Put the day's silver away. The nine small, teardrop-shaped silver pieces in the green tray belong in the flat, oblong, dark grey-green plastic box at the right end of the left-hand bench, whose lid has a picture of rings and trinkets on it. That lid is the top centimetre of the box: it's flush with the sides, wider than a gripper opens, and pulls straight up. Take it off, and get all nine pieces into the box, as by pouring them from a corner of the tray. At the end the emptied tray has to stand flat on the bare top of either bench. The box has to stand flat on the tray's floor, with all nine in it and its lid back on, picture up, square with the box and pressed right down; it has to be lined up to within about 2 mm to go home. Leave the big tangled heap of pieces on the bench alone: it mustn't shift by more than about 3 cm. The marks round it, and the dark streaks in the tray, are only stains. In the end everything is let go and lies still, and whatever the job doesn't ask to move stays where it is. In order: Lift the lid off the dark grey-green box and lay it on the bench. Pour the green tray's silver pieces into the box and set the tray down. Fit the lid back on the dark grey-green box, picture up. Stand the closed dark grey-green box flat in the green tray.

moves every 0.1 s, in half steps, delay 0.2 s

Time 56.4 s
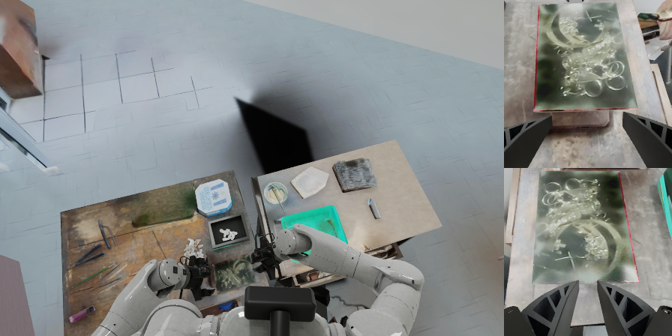C561 R512804314451587489477500597017e610728286 L473804302548587511523500403079e408717229

R488500497 L510500505
R488502495 L514500503
R488502497 L514500503
R492490497 L512488503
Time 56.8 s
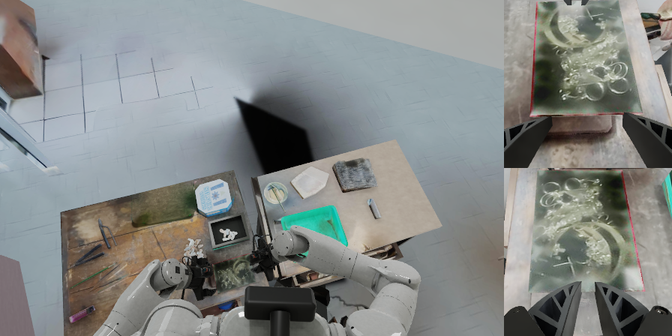C561 R511805314451587488477500597013e609729286 L474805303549587511523500403079e409718230

R492478495 L510476503
R492470493 L510468501
R490468493 L508468501
R490468493 L508470501
